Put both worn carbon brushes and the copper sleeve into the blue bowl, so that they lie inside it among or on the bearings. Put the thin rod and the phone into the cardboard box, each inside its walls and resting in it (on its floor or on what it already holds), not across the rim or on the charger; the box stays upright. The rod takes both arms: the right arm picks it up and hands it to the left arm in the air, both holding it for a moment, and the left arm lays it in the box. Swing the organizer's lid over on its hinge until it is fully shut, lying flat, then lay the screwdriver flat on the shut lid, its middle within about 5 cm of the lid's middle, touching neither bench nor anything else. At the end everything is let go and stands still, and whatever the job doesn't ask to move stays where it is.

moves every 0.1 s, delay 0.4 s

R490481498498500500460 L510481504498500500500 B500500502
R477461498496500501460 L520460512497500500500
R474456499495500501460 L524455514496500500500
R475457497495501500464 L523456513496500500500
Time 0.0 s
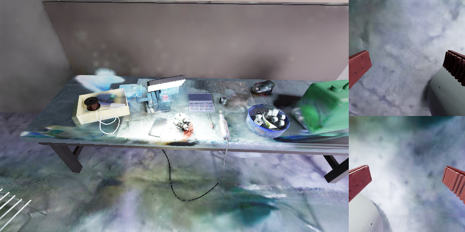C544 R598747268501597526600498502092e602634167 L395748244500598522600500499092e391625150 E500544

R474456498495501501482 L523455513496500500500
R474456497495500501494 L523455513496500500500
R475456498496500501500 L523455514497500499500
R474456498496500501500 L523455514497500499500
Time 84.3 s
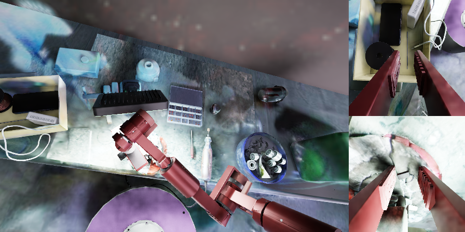C565 R503681278510599507440500580028e572629230 L387625293545589513527500404017e379612216 E480572

hold
hold
hold
hold
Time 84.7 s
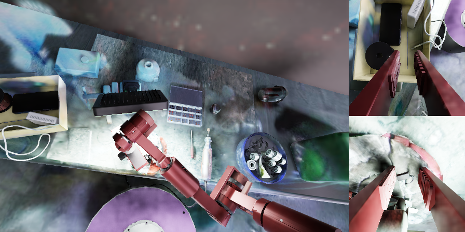C565 R503682278510599507440500580028e573629230 L387625293545589513527500404017e379612216 E480572

hold
R500500500
R500500500500500500495
R500500500500500500495
R500500500500500500493
R500500500500500500493
R500500500500500500493
R500501500500500500493
R500501500500500500493
R500500500500500500494
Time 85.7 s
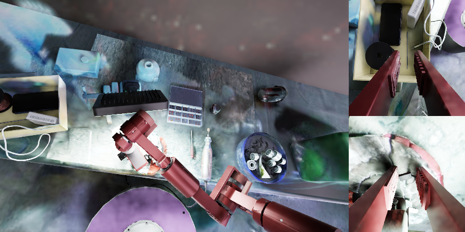C565 R503682278510599507440500580021e572629230 L387625293545589513527500404017e379612216 E480572

R500500500500500500495
R500500500500500500495
R495483497500500500507
R490467494
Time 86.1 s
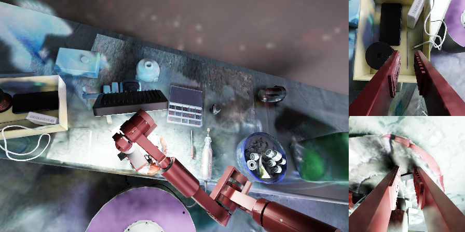C565 R503682278510599507440500580016e572629230 L387625293545589513527500404017e379612216 E480572

R487461482493502501500
R486460470486504502500
R507464471491503501500
R530469475
R536467488
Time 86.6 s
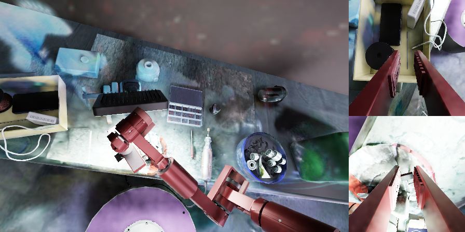C565 R501674274510599504441503581016e569628230 L387625293545589513527500404017e379612216 E480572

R534463500
R518479503
R504496502e499500497
Re498500495
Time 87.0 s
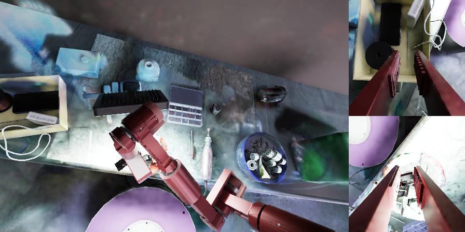C565 R506658264508599494443510582016e566626228 L387625293545589513527500404017e379612216 E480572

hold
hold
hold
R505501499498500502500e505502497
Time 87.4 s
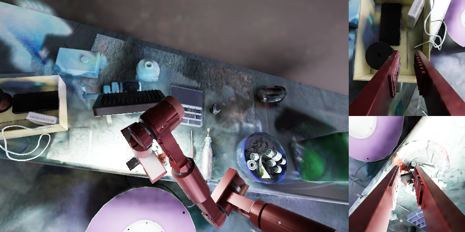C565 R513650265509599494443510582016e568627229 L387625293545589513527500404017e379612216 E480572

R517504499492501507500e514505493
R531506500486503512500e523507488
R539506502486504514500e528508486
R539504504490504512500e527506487
R528501503495503507500e519504491
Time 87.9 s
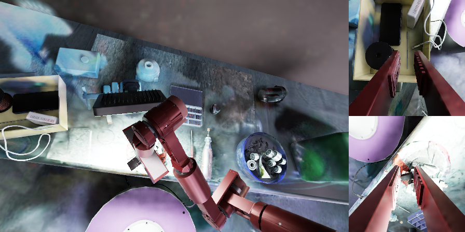C565 R515650264506599491443511582016e569628227 L387625293545589513527500404017e379612216 E480572

R512501501498502503500e508502496
R502501500
hold
hold
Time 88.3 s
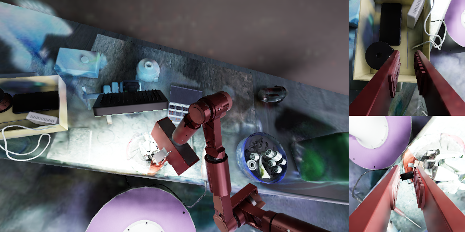C565 R529652266487596475445514582016e579630222 L387625293545589513527500404017e379612216 E480572

hold
R507503502e505501500
R526511508498501500500e517503501
R551520516496502500500e533505501
R574525522496503500500e548505501
R595525525498503500500e560503500
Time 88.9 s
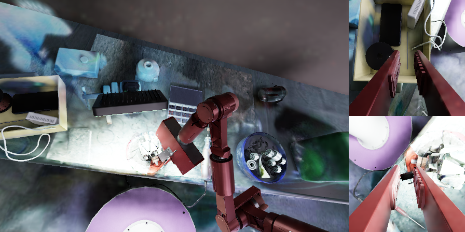C565 R532653266485595473445514582016e583631222 L387625293545589513527500404017e379612216 E480572

R612518527500504500500e569499499
R620506527503504500500e574493499
R623492527507503500500e576486500
R619480524509502499500e572480500
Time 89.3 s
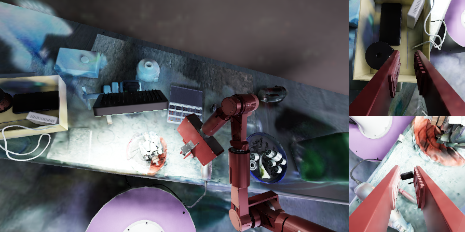C565 R557661273483594469447517583016e598632222 L387625293545589513527500404017e379612216 E480572

R607470522510500498500e564477501
R587465518510499497500e554477502
R564469513508499497500e540480501
R537480507505499498500e523487500
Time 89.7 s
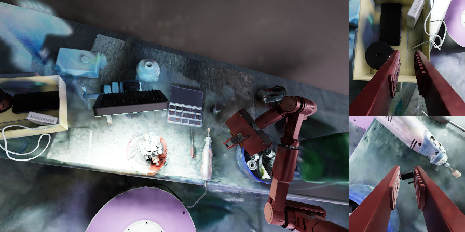C565 R607661285481595477449511585016e628628222 L387625293545588513527500404017e379612216 E480572

R513492503e508495500
R502499501
hold
hold
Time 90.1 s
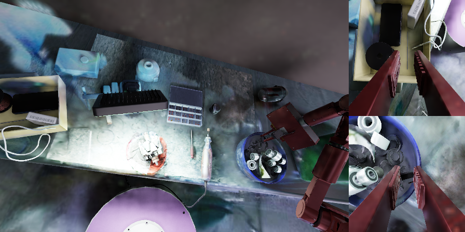C565 R641648292485598489448502586016e648620222 L387625293545588513527500404017e379612216 E480572

hold
R500506498
R500511495
R500513494e512492482
R501513495e516489482
R502513494
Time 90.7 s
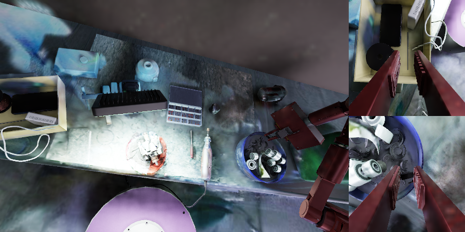C565 R643648292485598490448501585016e651619222 L387625293545588513527500404017e379612216 E480572

R500513494
R500512495e507493487
R500513495e510492487
R501513494
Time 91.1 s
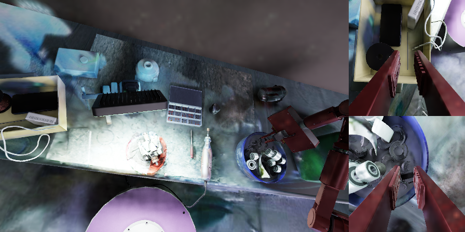C565 R643653290485598490448501585016e654616216 L387625293545588513527500404017e379612216 E480572

R500513494
R500513495
R500513495
R500512497e503496492
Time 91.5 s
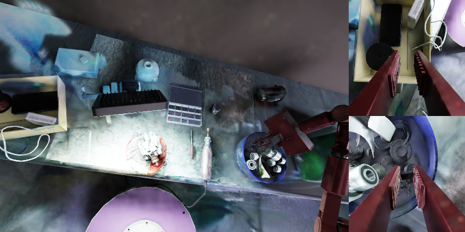C565 R643659288485598490448501585016e655615210 L387625293545589513527500404017e379612216 E480572

R500511499e503497495
R501506499500500500514
R500502499500500500511
hold
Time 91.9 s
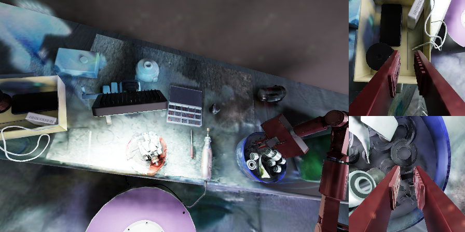C565 R643664286485598490448501585016e654615207 L387625293545589513527500404017e379612216 E480572

hold
hold
hold
R500482500
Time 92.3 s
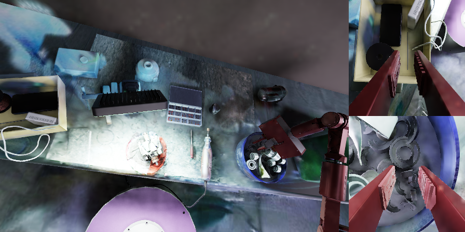C565 R643666286485598490448501585028e655614206 L387625293545589513527500404017e379612216 E480572

R500465500
R483465495497505497500
R464470489493511494500
R458471488496506497500e503502519
R458471489e508497514
R460472487
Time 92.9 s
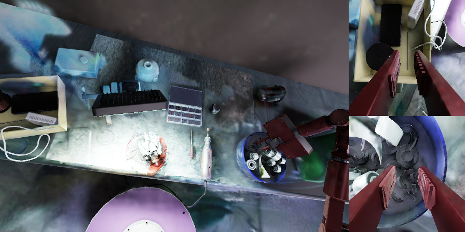C565 R642658285486598489450503586028e656613208 L387625293545589513527500404017e379612216 E480572

R459471488
R476483494e498503516
R494497500e508496504
hold
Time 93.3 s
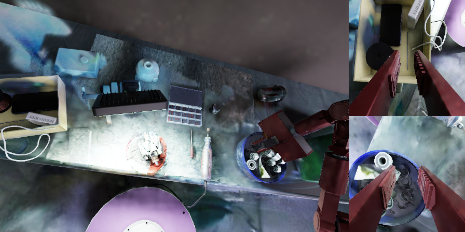C565 R624645279489598485457509590028e656615216 L387625293545589513527500404017e379612216 E480572

hold
hold
hold
R497503500500501500500e498501500
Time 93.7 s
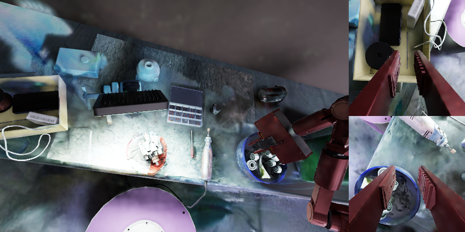C565 R616639277489598486457508590028e654617222 L387625293545588513527500404017e379612216 E480572

R487511499499504499500e493505498
R474523496498507498500e487509496
R463533493498508498500e481512491
R452538491498509498500e476514490
R442540487498510498500e472515490
R435540483500509498500e469515488
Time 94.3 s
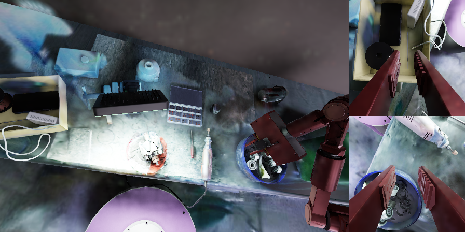C565 R611643276489598484461510591028e652618220 L387625293545588513527500404017e379612216 E480572

R430537479502508498500e468513487
R427532475503508499500e469512488
R428526473504506500500e470510489
R432519473505505501500e472508490
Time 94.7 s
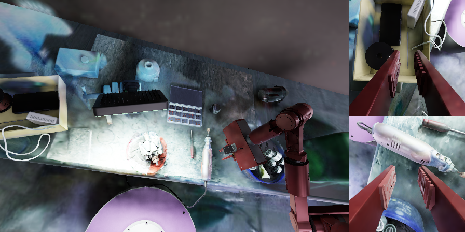C565 R589660272490598484476513596028e641624216 L387625293545588513527500404017e379612216 E480572

R438512475506504503500e475506491
R448506478505503503500e479504493
R461502483504502502500e484503496
R476501490503501502500e490502498
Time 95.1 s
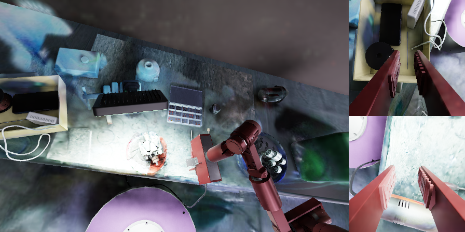C565 R559673261490599490488508599028e629629211 L387625293545588513527500404017e379612216 E480572

R492500496e497501499
R499500500
hold
hold
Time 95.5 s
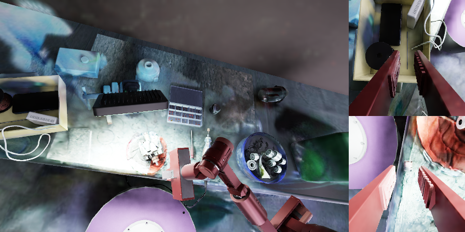C565 R538676253486599498492501600028e621631209 L387625293545588513527500404017e379612216 E480572

hold
R501505502500500496500
R502511504500501492500
R501510504501502493500
R500510502500501497500
R500512501
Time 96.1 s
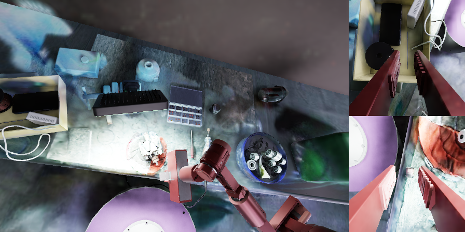C565 R537676253487599499492500600028e620631209 L387625293545588513527500404017e379612216 E480572

R500508500
R500504500
R500504500
R500502500500500500480
